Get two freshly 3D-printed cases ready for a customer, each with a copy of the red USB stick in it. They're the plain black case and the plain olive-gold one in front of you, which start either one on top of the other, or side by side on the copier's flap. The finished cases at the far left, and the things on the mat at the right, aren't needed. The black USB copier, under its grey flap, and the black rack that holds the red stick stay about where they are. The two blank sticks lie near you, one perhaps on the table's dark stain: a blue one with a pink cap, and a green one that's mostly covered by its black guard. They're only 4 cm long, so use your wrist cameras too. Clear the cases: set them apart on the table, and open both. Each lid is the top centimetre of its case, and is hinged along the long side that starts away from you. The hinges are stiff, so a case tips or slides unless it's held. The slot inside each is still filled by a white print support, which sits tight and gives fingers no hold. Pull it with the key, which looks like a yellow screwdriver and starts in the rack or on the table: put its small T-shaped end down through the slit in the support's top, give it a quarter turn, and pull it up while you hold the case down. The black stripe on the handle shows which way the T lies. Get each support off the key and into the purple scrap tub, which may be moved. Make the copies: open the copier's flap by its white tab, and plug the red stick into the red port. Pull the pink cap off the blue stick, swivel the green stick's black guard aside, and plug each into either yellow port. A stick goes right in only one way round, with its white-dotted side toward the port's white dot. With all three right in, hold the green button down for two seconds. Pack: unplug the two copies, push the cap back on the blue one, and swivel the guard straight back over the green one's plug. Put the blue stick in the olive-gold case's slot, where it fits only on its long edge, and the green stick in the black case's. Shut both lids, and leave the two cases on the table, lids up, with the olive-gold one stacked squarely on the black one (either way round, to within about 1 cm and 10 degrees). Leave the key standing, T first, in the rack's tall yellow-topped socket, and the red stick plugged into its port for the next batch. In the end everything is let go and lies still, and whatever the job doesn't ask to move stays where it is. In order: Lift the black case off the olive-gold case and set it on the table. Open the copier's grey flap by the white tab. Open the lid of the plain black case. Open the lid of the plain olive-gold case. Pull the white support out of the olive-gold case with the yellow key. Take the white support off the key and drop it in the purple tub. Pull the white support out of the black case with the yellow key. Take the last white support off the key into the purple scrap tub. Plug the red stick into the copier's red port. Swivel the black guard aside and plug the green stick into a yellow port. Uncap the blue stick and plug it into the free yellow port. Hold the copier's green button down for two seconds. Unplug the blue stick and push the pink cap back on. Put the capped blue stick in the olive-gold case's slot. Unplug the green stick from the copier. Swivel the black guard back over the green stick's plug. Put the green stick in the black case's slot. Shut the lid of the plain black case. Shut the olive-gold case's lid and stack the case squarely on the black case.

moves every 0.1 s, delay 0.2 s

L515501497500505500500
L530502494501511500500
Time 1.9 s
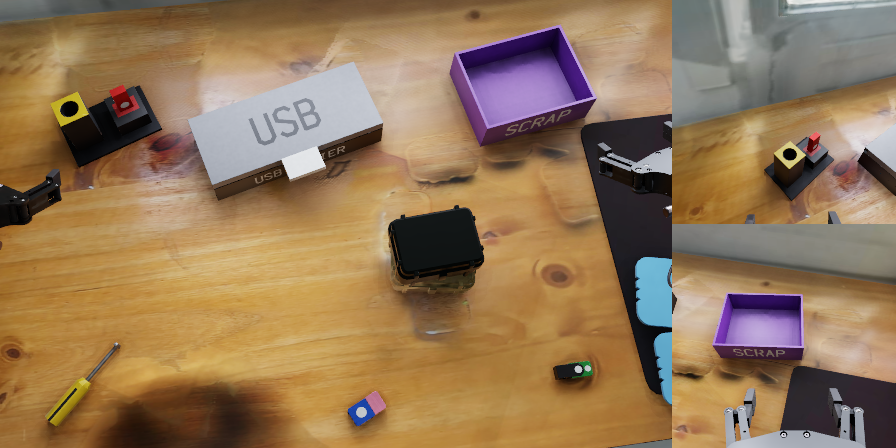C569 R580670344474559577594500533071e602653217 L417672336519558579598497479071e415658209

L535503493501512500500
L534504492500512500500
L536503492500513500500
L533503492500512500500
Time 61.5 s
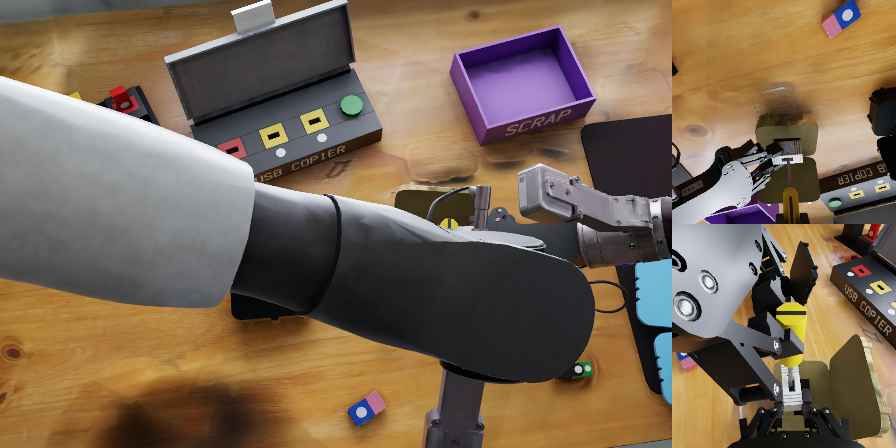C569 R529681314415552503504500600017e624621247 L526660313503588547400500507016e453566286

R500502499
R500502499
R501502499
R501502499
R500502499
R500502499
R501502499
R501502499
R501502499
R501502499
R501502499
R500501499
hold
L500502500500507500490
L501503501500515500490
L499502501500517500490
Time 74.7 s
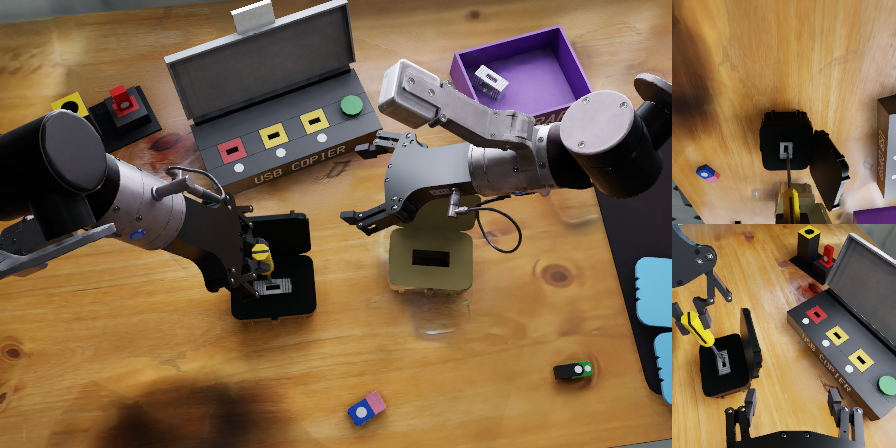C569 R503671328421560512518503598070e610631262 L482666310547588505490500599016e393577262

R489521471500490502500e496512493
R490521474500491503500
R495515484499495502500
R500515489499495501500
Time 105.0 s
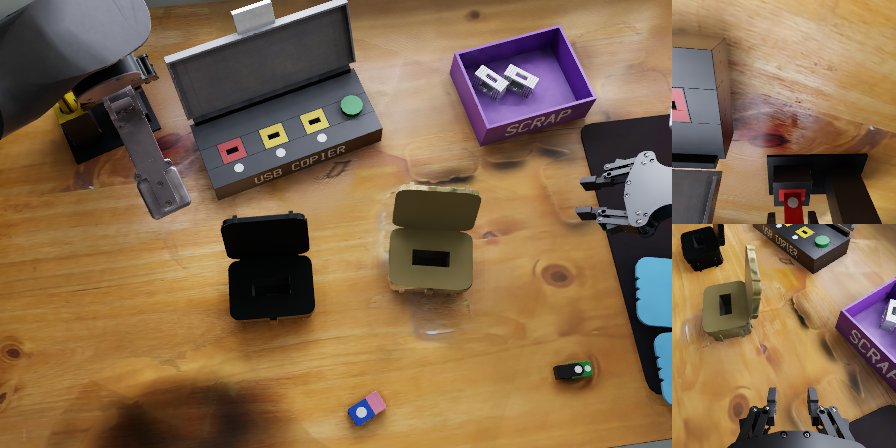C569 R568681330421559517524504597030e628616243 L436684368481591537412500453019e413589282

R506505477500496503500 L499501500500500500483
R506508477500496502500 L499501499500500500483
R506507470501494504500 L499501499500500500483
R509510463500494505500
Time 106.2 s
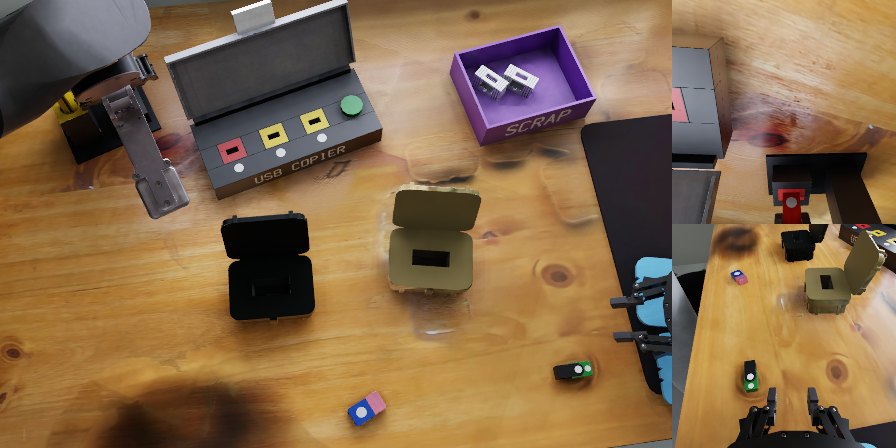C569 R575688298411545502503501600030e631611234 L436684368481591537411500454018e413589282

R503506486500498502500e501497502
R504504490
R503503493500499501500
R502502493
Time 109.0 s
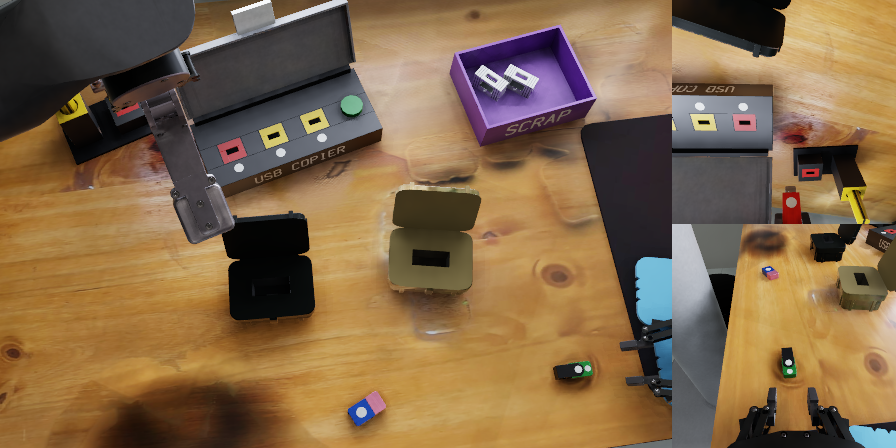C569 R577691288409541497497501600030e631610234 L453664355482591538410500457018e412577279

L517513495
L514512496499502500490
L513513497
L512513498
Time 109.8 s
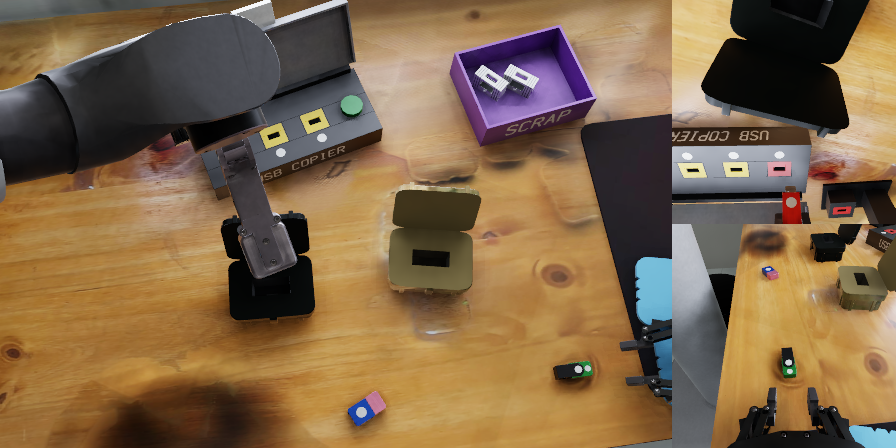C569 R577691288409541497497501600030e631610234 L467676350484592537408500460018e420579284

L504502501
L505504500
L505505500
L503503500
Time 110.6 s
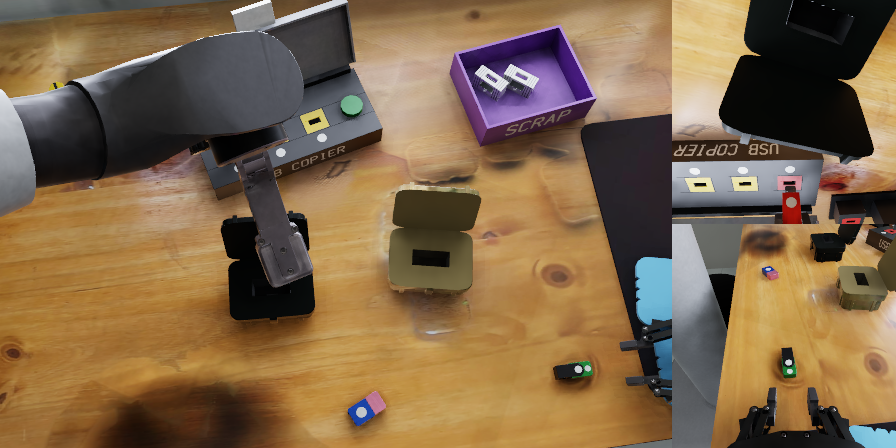C569 R577691288409541497497501600030e631610234 L470678350483591537408500460018e423579286

L500501499
L500503496
L500505496
L500505498
L499504501
L498503502
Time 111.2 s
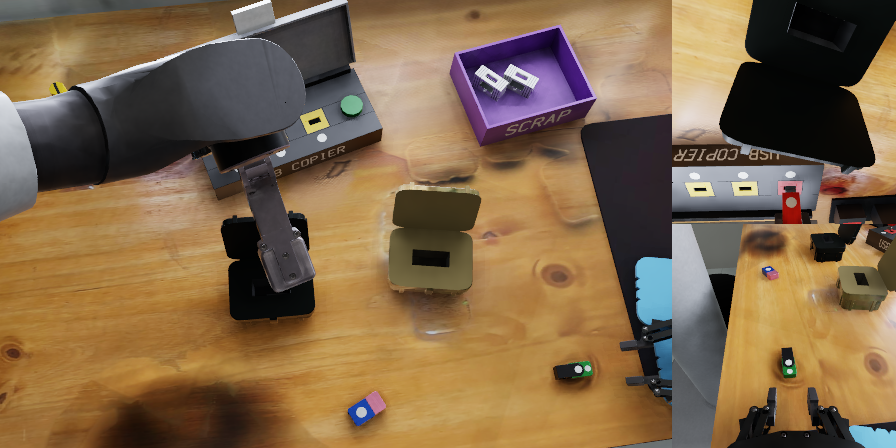C569 R577691288409541497497501600030e631610234 L470679349484591537409500460018e423580286

L498503503
L498503503
L499504502
L499506502
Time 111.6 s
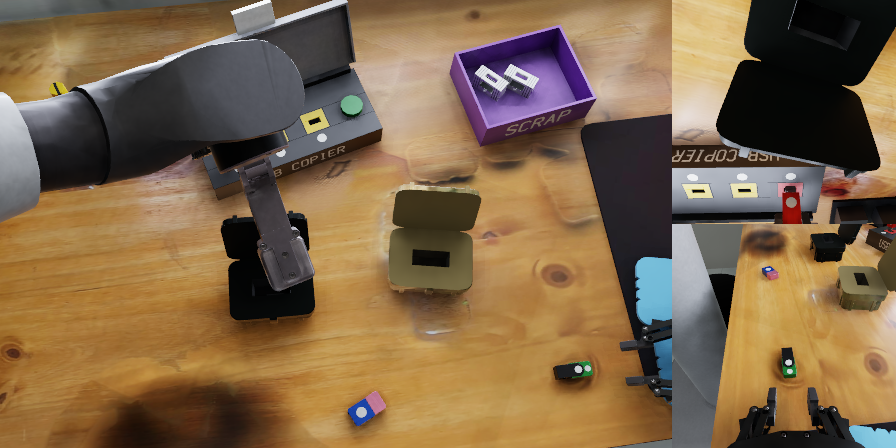C569 R577691288409541497497501600030e631610234 L470680350484591537409500459018e423581286

L499508501
L499509500
L499508501
L500500500
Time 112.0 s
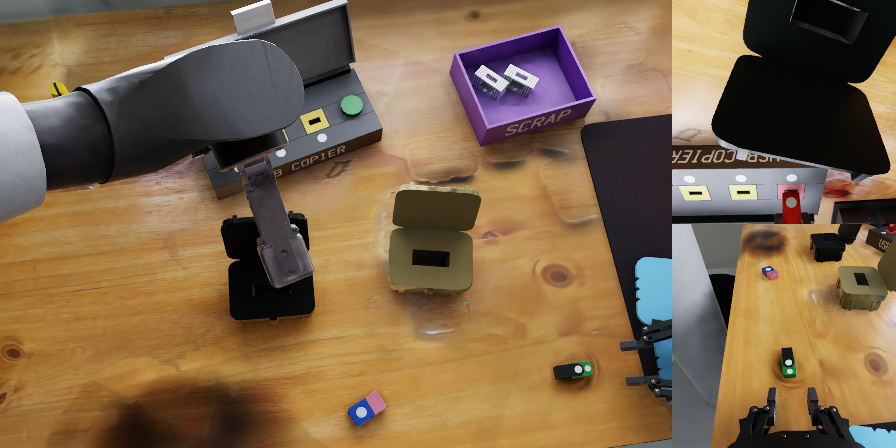C569 R577691288409541497497501600030e631610234 L469681351483591538409500459018e424582286

L500500500
hold
hold
hold
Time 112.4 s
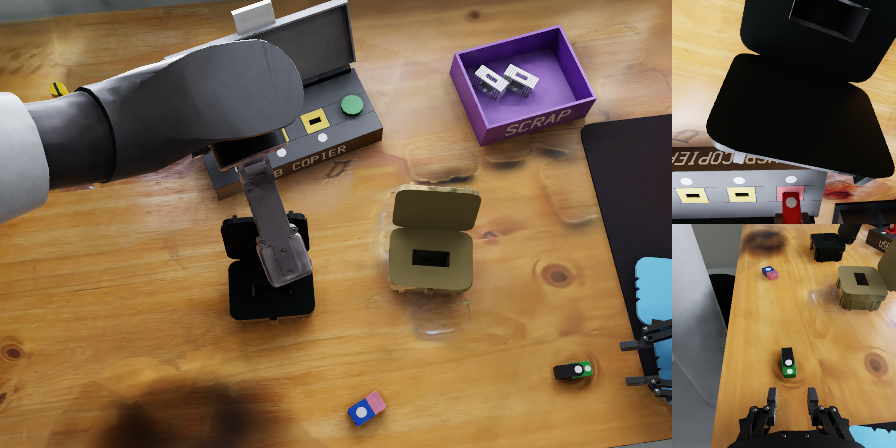C569 R577691288409541497497501600030e631610234 L469682352483591537409500459018e424582286

hold
L500502500
L500505500
L500504500
L500503500
L500503499
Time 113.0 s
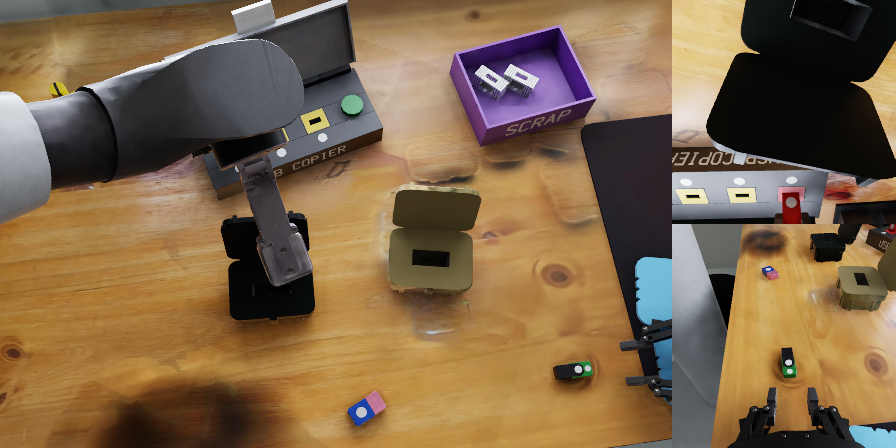C569 R577691288409541497497501600030e631611234 L469682352483591537409500460018e424582287

L500503499
L500503499
L500503499
L500503499
L500503499
R492504499 L500503499
R485506498500501501500 L500503499
R485505497 L500503499
R489505498 L500503499
R490504499 L500503499
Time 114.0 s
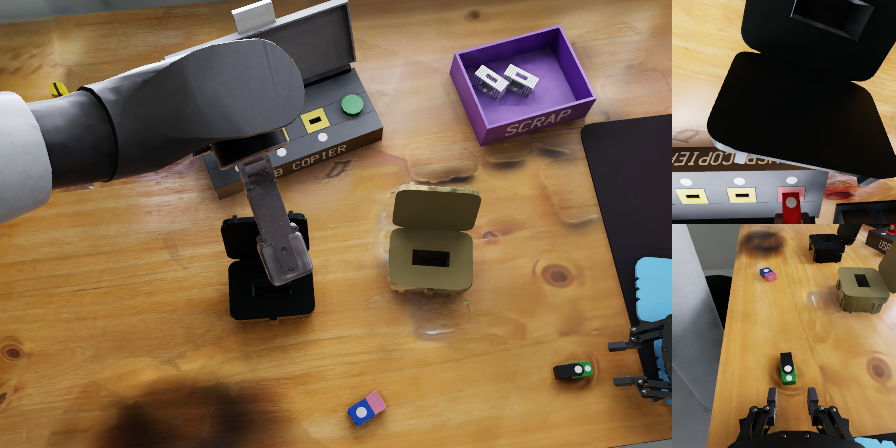C569 R573693288408540498498501600030e631611234 L469682352483591537409500460018e425582287

R491503499 L500503499
R492503499 L500503499
R493504500 L500503499
R493503499 L500503499
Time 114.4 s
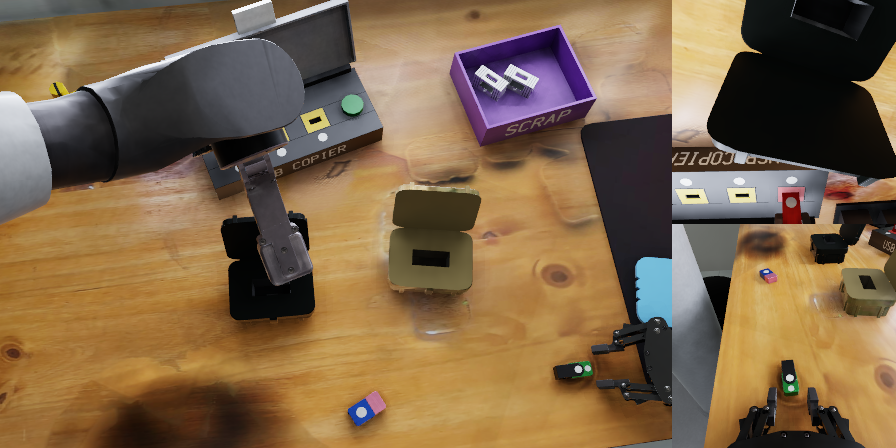C569 R570695288408540498498501600030e631613234 L469682352483591537409500460018e425582287

R495502500 L500503499
R496502499 L500503499
R497502499500500499470 L500503499
R498502499500500499470 L500503499
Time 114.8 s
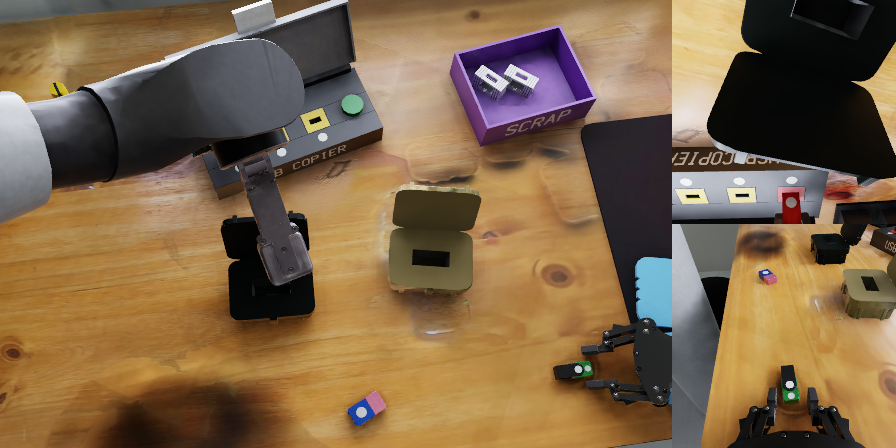C569 R568695288408540498498501600030e630613234 L469682352483591537409500460018e425582287

R500501498500500500483 L500503499
R501501499500500500486 L500503499
R501501499499500499486 L500503499
R501501499499500499486e500497504 L500503499
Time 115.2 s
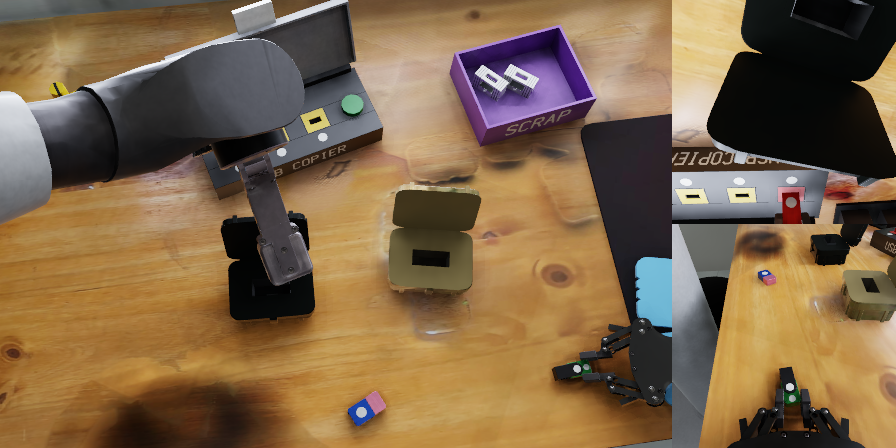C569 R567695288408540498498500600016e630613234 L469682352483591537409500460018e425582287

L500503499
L500503499
L500503499
L500503499
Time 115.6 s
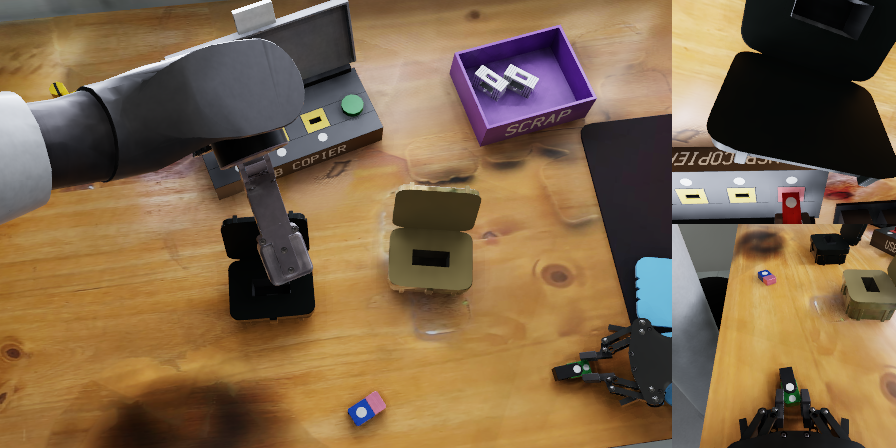C569 R567695288408540498499501600016e631612234 L469682352483591537409500460018e425582287

R501494499 L500502499500500500514
R501486500 L500501500500500500514
R496486504508497501490 L500500500500500500511
R492491507516495501490
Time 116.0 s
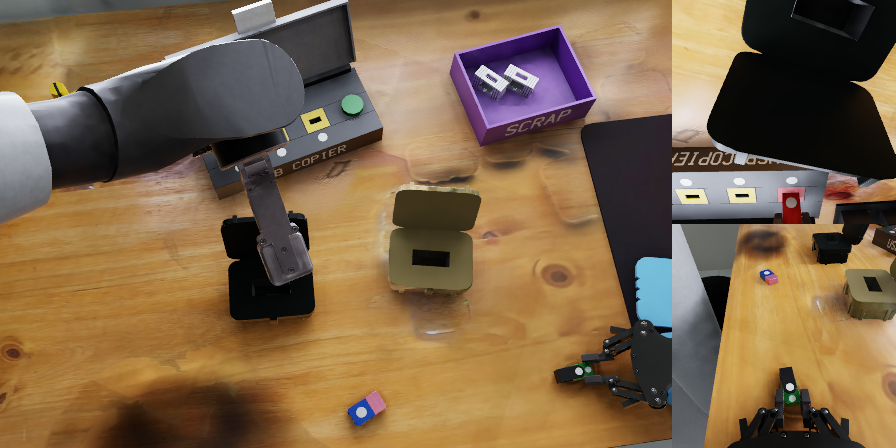C569 R567694287409541497498502600016e631611234 L469683352483591537409500459028e424582287

R487490510518494502490 L501485498
R483487511518494502490 L502472496
R479485515519495502490 L505476495499496493500
R476482516518494503490 L507487493496492486500
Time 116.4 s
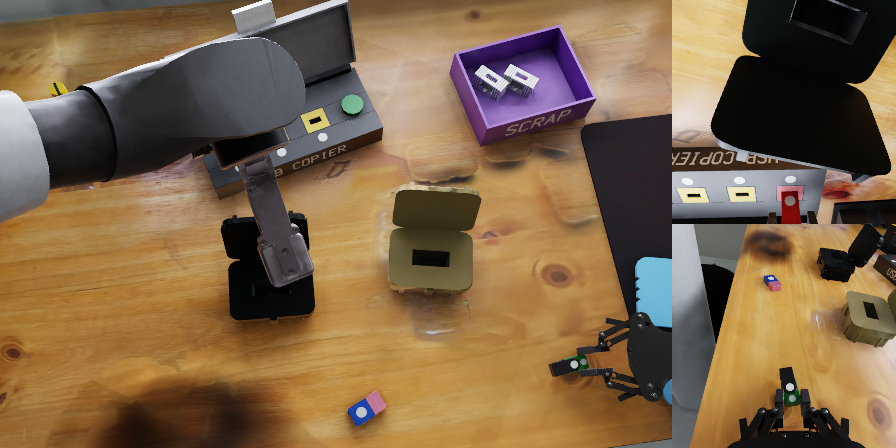C569 R563690290409541500490478597016e631610234 L470678351483591537409499459030e423581286

R473480518518494503490 L506493492494491485500
R471479520518494502490 L507494492494492485500
R481485513511496502490 L504497496497495490500
R481484514511497502490 L503497496497495491500
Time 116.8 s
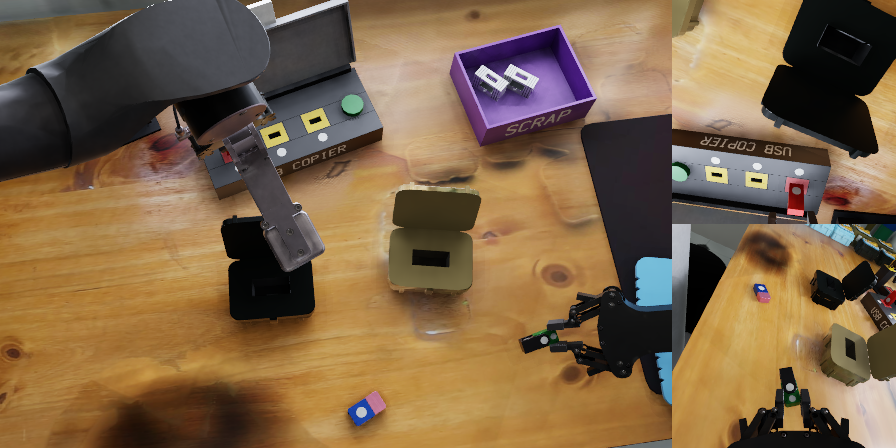C569 R553684296408539501482454587016e631611235 L473674347499596528415514448030e417580283

R476483516514496501490 L507497492495494488500
R477482515512497502490 L505496495497495490500
R478483515511496502490 L504497494497495491500
R475482517514495502490 L506496492495493488500
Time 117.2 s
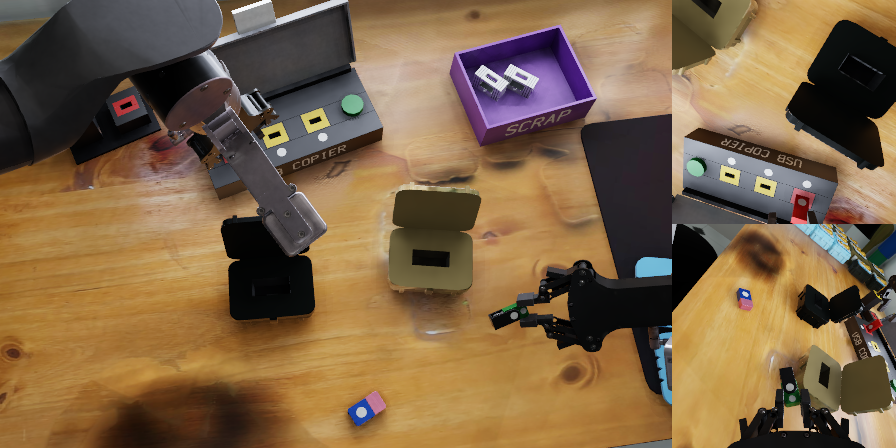C569 R545679301407537503478440577016e630615237 L475673345510597524422523442030e411582280

R477482516512497502490e493517503 L504496495496494490500
R477482516512497502490e492518504 L504496495497495490500
R474482517514496502490 L506496493496494488500
R476482514511496503490 L504497494496494490500
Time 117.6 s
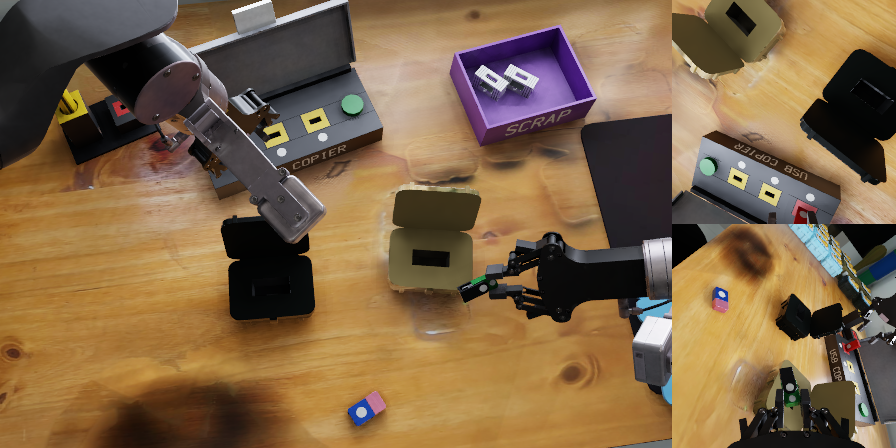C569 R537674307407537504474428564016e627620239 L478671343523595520432530434030e407585278

R476481516512496502490 L505497494496494490500
R474480518515495502490 L506496492495493488500
R478481515512496503490 L504497494496495490500
R479482514513496502490 L504497494496494490500
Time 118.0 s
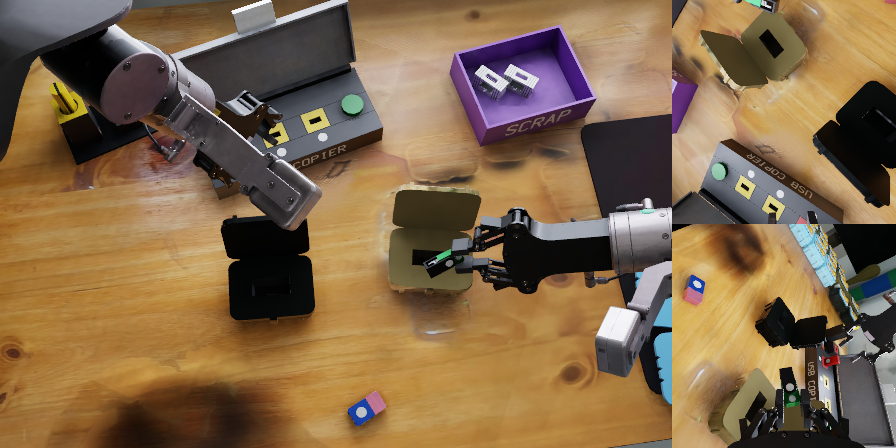C569 R527668313406535504471417548016e623626242 L480670340537592516444536425030e402587274

R476481517516495502490 L507495492495492487500
R481483512511497503490 L503497495497495491500e490513491
R483485512511497502490 L503497494496495490500e490514490
R480484514516495501490 L507496491494493486500
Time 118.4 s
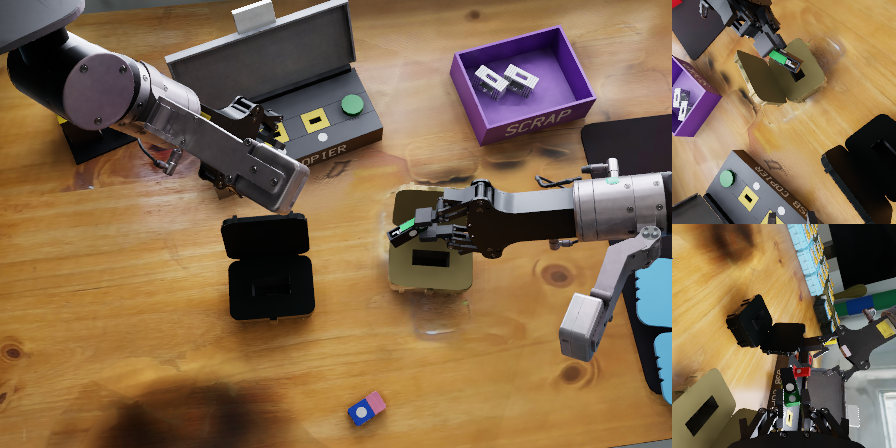C569 R519663318405532504471410531016e618633247 L482668338549586515456539419030e398591271

R478480514518494503490 L507496491494491485500
R481482513518494503490 L507495490494491485500
R486487510518494503490 L506495490494492484500
R489488508518494503490e487509508 L506495491494492484500
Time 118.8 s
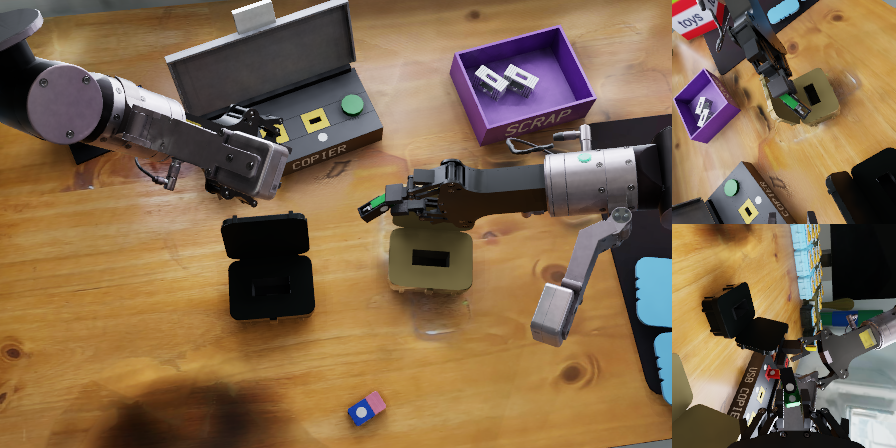C569 R511658323405531504469405505016e612638251 L486666334565575514474539412030e393596266

R494492504509497502490e499497506 L506496491494491485500
R498495501 L507496490494491485500
R500498501 L507496489493492484500
R500497501 L507496489493492484500
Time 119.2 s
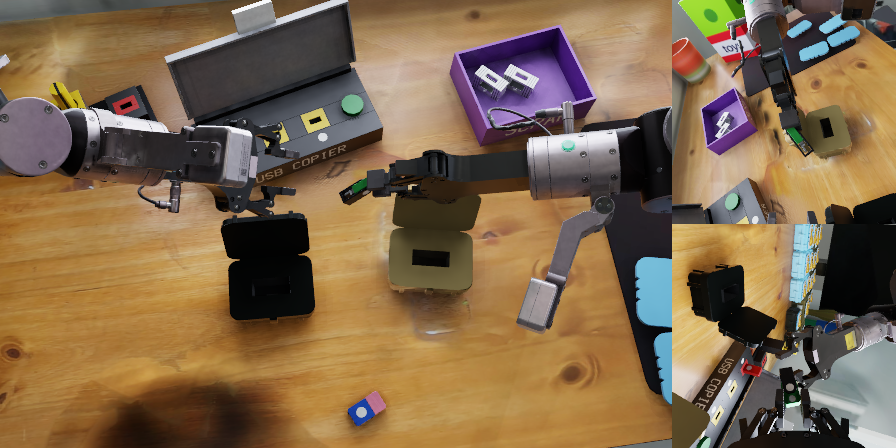C569 R509656325404529503471405489016e609640254 L489664331579559518495535406030e389601260

R500498501e509487504 L506496490494491485500e493516483
R500498501e511484505 L507495489494492485500e493516484
R502500501 L507495489493492484500
R500498501 L507496490493491485500
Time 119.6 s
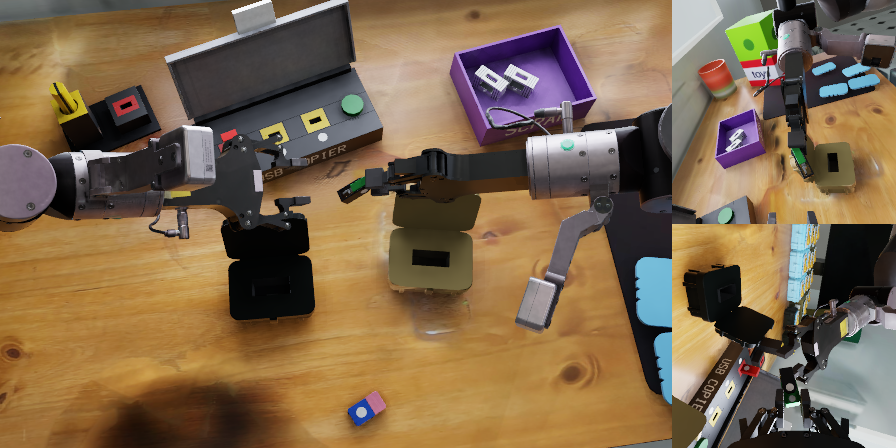C569 R509656325404528504472405489016e610638255 L492661327588541523514525404030e386606254

R500498501 L506497490494492486500
R500498501e507489504 L505497491495494488500
R500498501e508487504 L504498493496495491500
R502499501 L502499495498497495500
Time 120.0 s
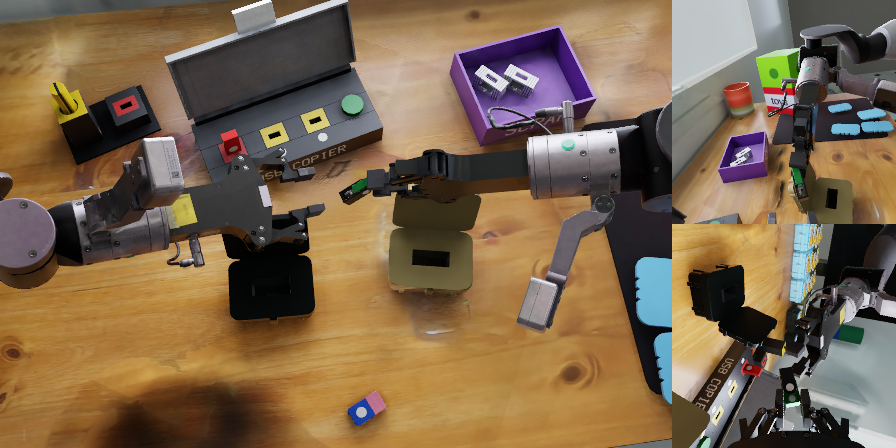C569 R508656325404528504472405490016e612635256 L495659324592525531529512405030e385610250

R500497501 L502498495498498495500
R500497501 L503497496497496492500
R500498500e505491503 L504497495496495491500
R500498500e505490504 L504499494497496493500
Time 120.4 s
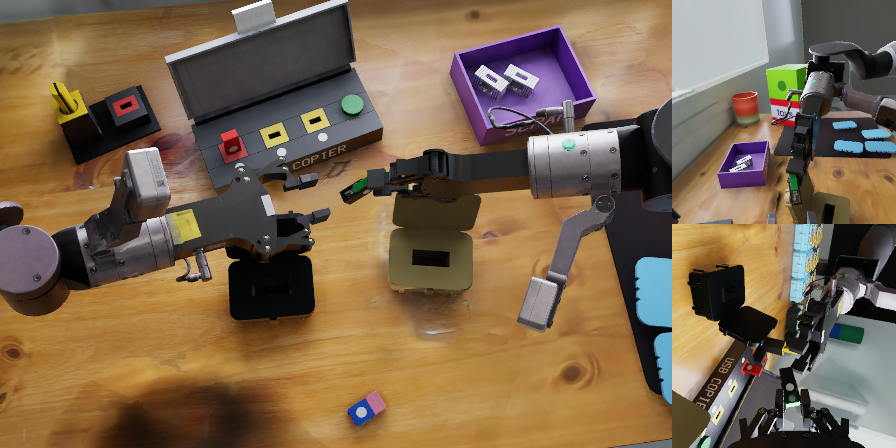C569 R509656325404529504471405489016e613632257 L496658323592517535535505406030e385612249

R500498500 L502500496499499497500
R499497501 L501501497
R500497501 L500500499
R500497501
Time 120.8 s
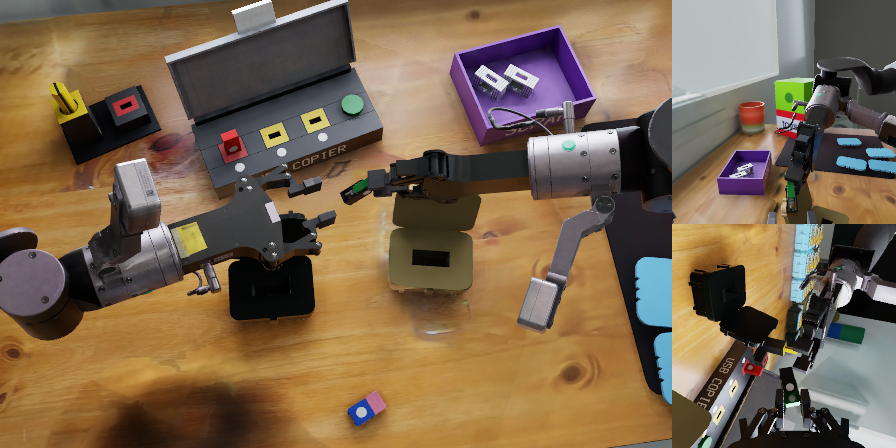C569 R509656325404529504471405489016e614630257 L497658321592512538538501408030e385613248

R500497501
R500497501
R500497501
R500498500
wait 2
L503503501501500496500
L506506503503501492500
L508511502503502491500
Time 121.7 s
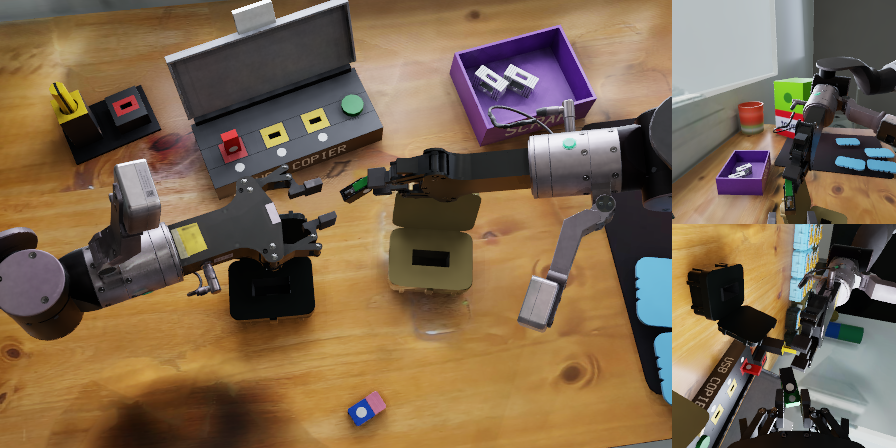C569 R509656325404529504471405489016e614630257 L497657322592509538538501408030e386615249

L508512502503501491500
L509508503501500495500
L509504502
L508500503
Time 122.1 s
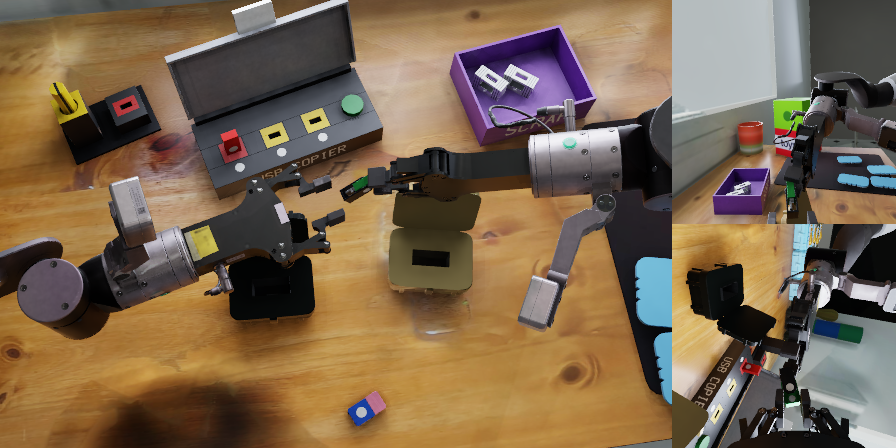C569 R509655325404528504471405489016e614630257 L500661323593498536536501407030e389620252

L507500503
L507499504
L505499503
L503498503
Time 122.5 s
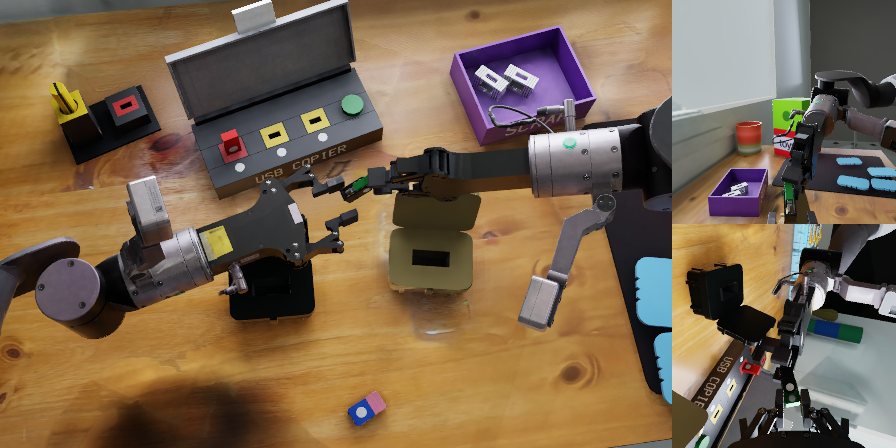C569 R509655325404528504471405489016e614630257 L503661323593498536536500407030e391622254

L503498503
L503498502500500500478
L502499502500500500478
L501498502501500500487
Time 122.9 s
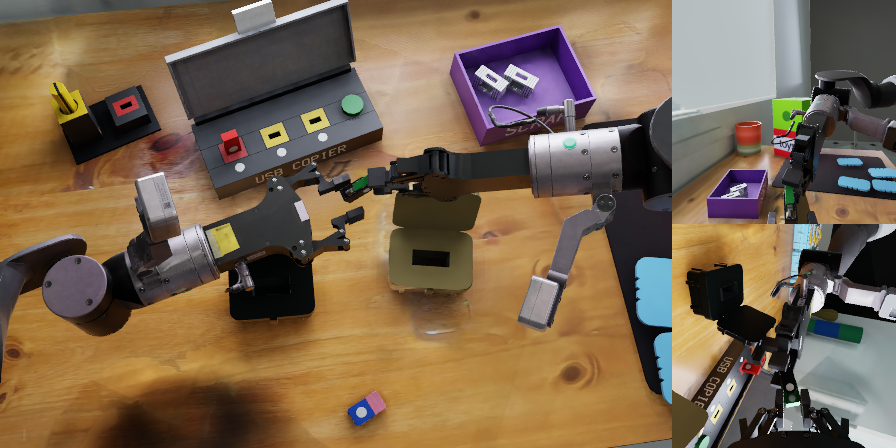C569 R509655325404528504471405489016e614630257 L504661324593498536536500407022e392622254

L501498501
hold
hold
L501498501500500500505
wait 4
R499500500503500493490 L500499500500500502500
R499500499506500486490 L500499500499500504500
R499497498507499483490 L500497499499500504500
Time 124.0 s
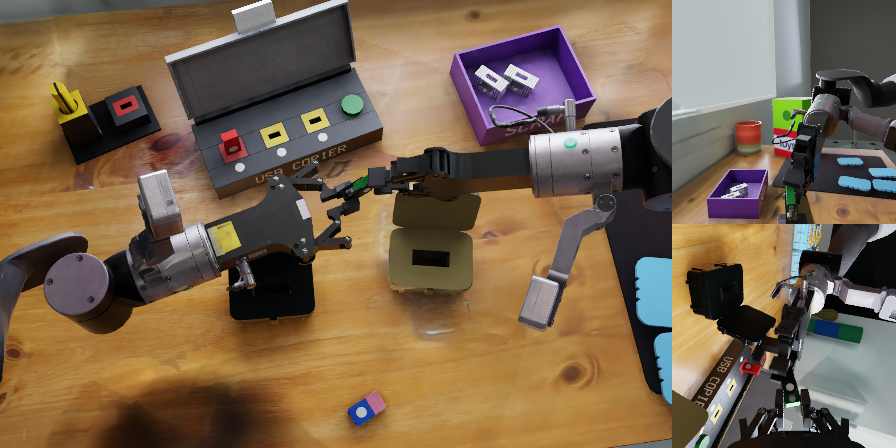C569 R509656325405532505468406488016e615629258 L504661325593500537537500407012e392621255

R499498498507499483490 L500497499498500504500
R498498498508499483490 L500497499498500505500
R498498498507499483490 L499497499499500505500
R498498498507499483490 L499496499499501505500
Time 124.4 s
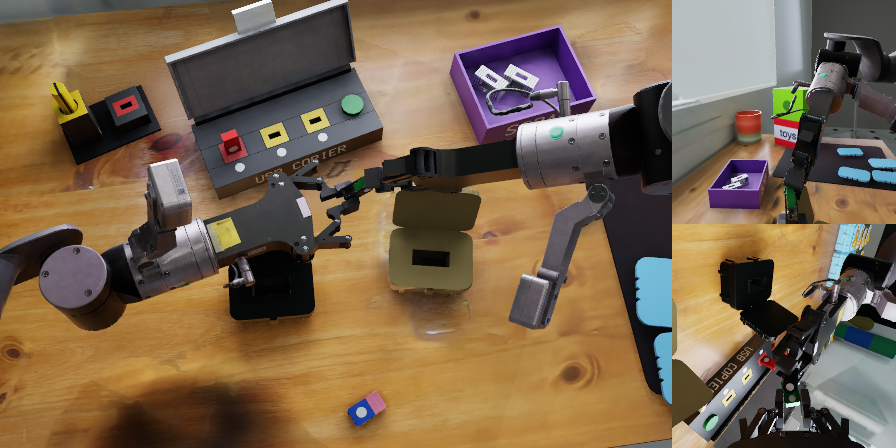C569 R509655325416554509445419479016e616624262 L504661324593508537537499407012e390619254

R498499499507499482490 L499497499499501505500
R498498499507499482490 L499497500499500505500
R498498499508499483490 L499497500498500505500
R498499499508499483490 L499496500498500504500
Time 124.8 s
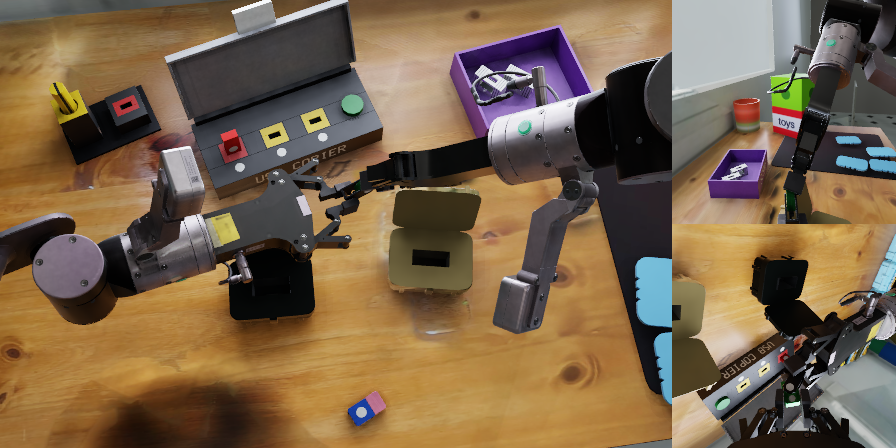C569 R508655325433573514427438473016e614619268 L504661324592516536536500407012e389616254

R498499499507499483490 L499496500499500504500
R498499499507499482490 L499497500499500505500
R498500499507499482490 L499497500499500505500
R498500499507499483490e482472524 L499496501499499505500
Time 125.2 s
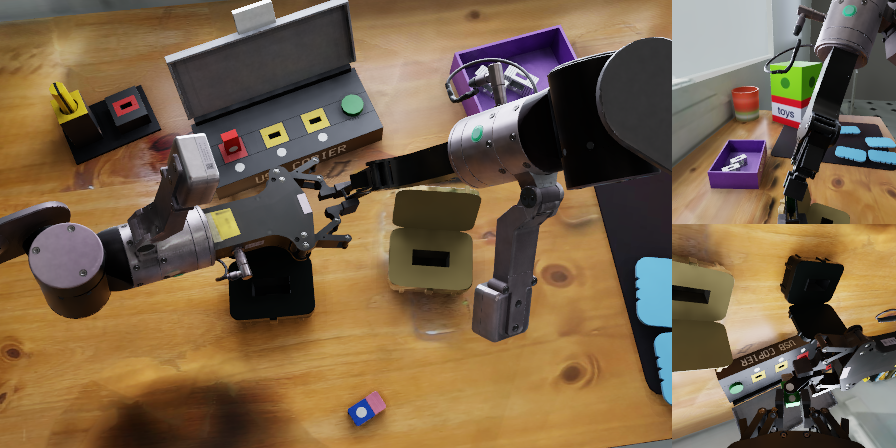C569 R508655324453585522414461467016e608614276 L504661324591524535536500407012e388613254

R498500499507500483490e481467523 L499496501498499505500
R499499500508499482490 L500495500499500504500
R499499500508499482490 L499495501499500504500
R499500500504500489490e484463513 L500497501
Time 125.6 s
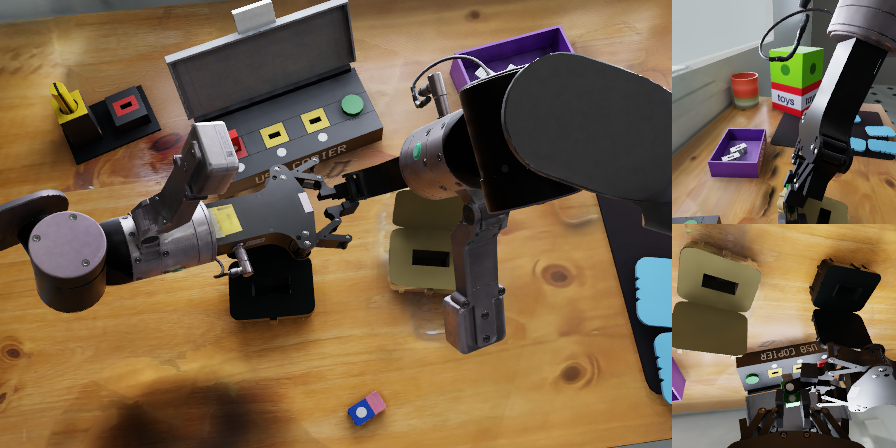C569 R507655324475592531407487464016e601604284 L504660324588532534536500407012e387611254

R501498502502499496490e495481504 L500496502
L500497501
L500498501
L500498500
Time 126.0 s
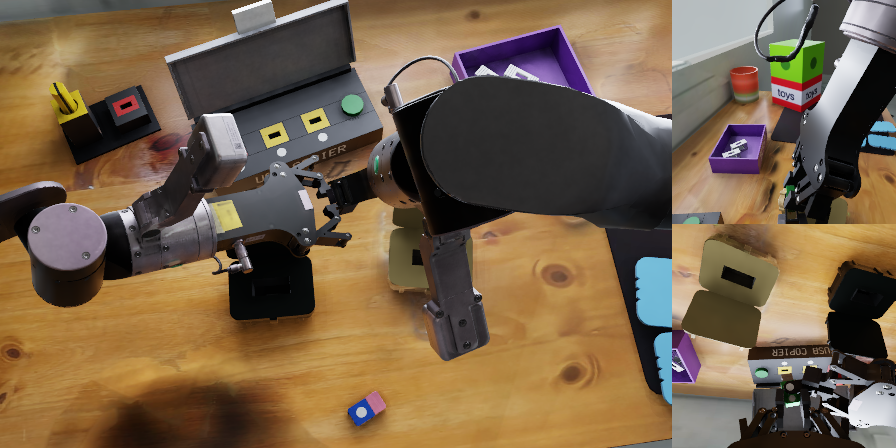C569 R507655324484593534407497464016e596596288 L503660324588534534536500407012e387610254

L500498500
L500498500
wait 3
L500498501500500500517
L500499501500500500517
L500501500500500500512
L500503499
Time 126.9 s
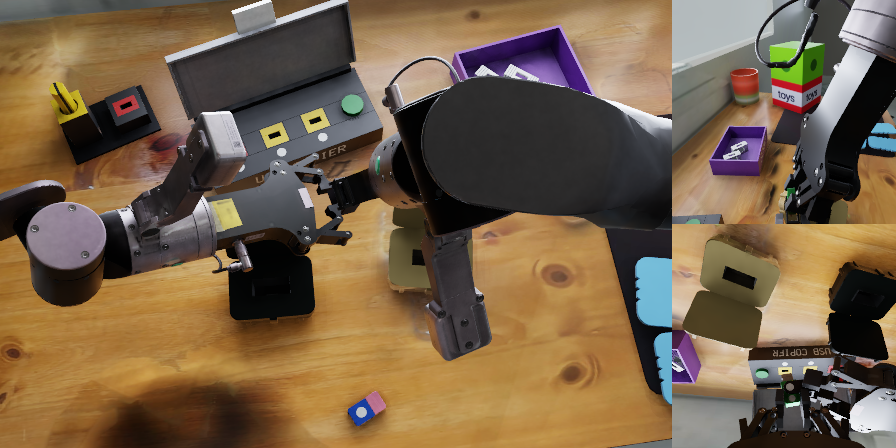C569 R507655324484593534407497464016e596596288 L503659324588533534536500407026e387610254

L499503499
L499504499
L499504499
L499504499
L499504499
L489499495
L478494491
R491509509e492489504 L484503483500499501508
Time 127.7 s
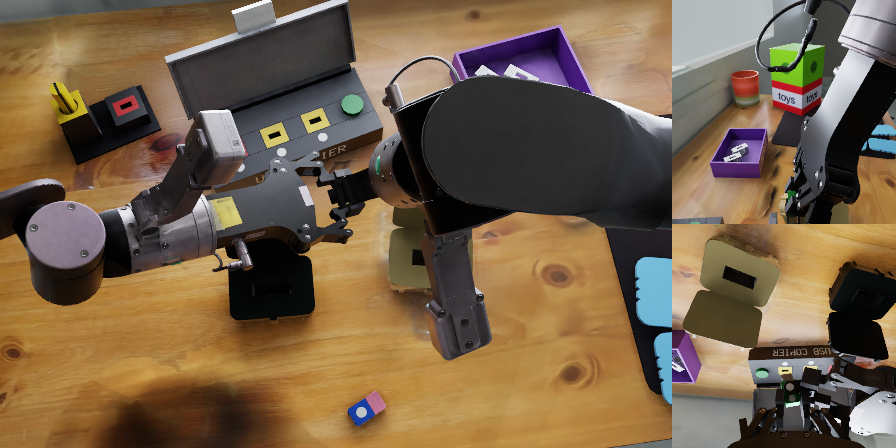C569 R507655324484593534407497464016e595595289 L502658323588533534536500407028e386609252

R483517518499500501490e484488508 L495514477500497501508
R482520523499500501490 L501521470498497501505
R490512514 L500514481
R489514512499500501490e487493505 L500514481499498501500
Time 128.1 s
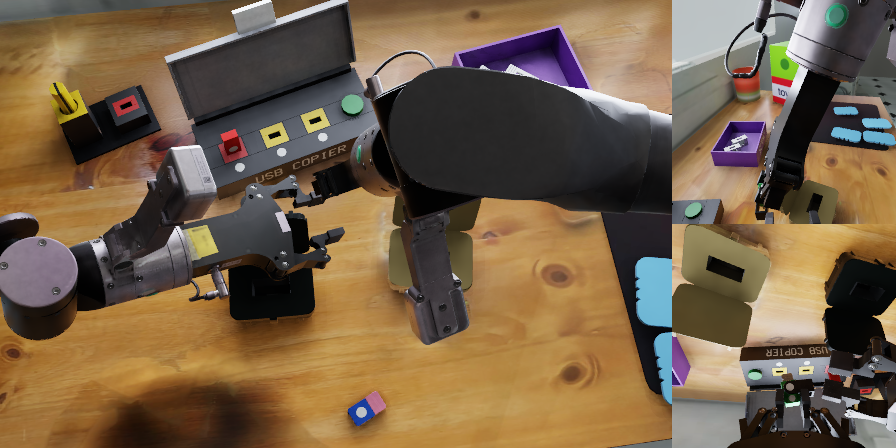C569 R501660330482592534407495463016e591593291 L498661315586534537539501408035e383608246

R483518518e481494507 L500518477500497501500
R483519524500500501490 L501522469498498501500
R489512513 L500514481
R489515512 L500513482498498500500
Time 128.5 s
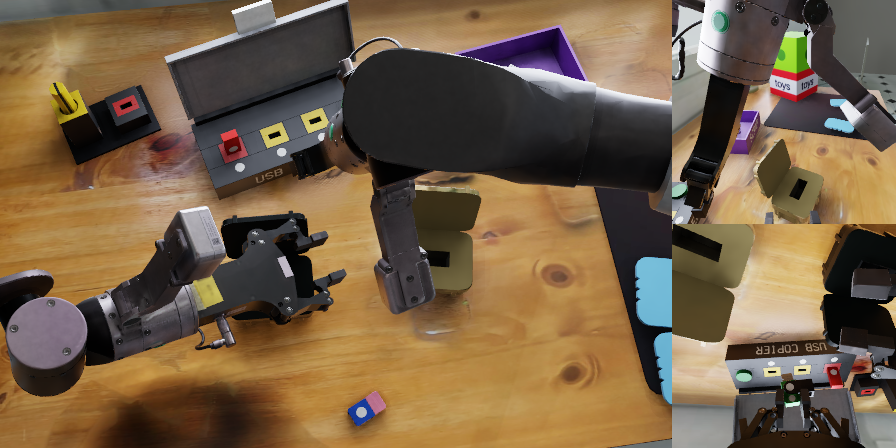C569 R495666338480592533407493463016e584593293 L498667307585535540542501409035e382609243

R482518518499499501490 L500517478499497501500
R480522520499499502490 L501522470498497501500
R489514512 L501514480e499507490
R489515511 L501514480498498501500e499507490
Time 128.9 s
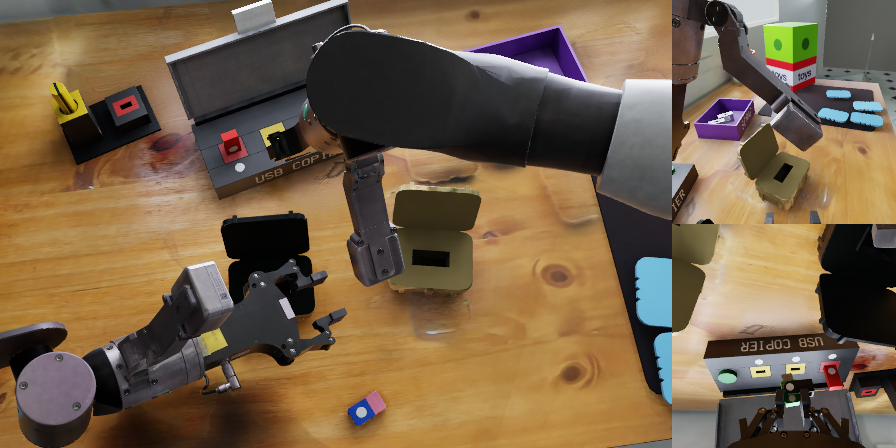C569 R489672345477592532408490462016e577597295 L498673299583536543546501411035e381611240

R483518518499500501490 L500517477499497501500
R480522520498500502490 L501521470498497501500
R488514512 L500515480497499501500
R497506503 L501514479498499501500
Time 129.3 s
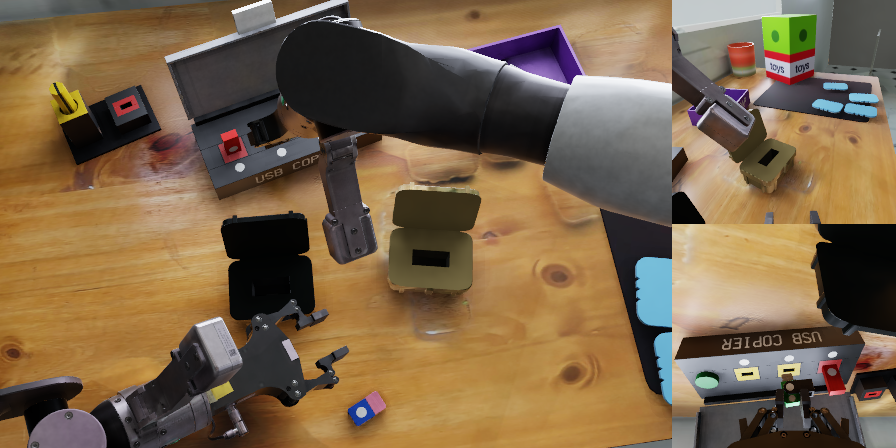C569 R483679352475592531408488462016e570600296 L498679291580537546549501413035e381613237

L500517475499497501500
L502520470497497501500
L502513481
L502510484
